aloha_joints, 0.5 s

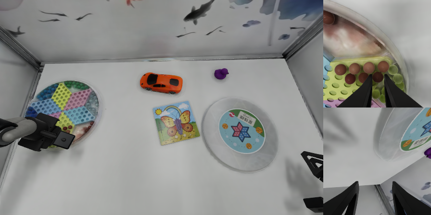R joints -38 91 -72 -95 -61 0 10, 377 -460 86, 69 7 -72, 39 80 46, 44. L joints -43 55 -52 -79 -24 -8 -65, 460 346 33, -1 0 -100, -95 32 0, 15. Camera 350 -4 551, 39 -2 -92, -1 -100 1
[-0.747, 0.960, -0.911, -1.376, -0.417, -0.137, -1.140, 0.17, -0.661, 1.595, -1.257, -1.658, -1.064, -0.008, 0.179, 0.49]

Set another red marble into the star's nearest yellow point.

[-0.769, 0.982, -0.925, -1.425, -0.419, -0.124, -1.150, 0.26, -0.661, 1.595, -1.257, -1.658, -1.064, -0.008, 0.179, 0.50]
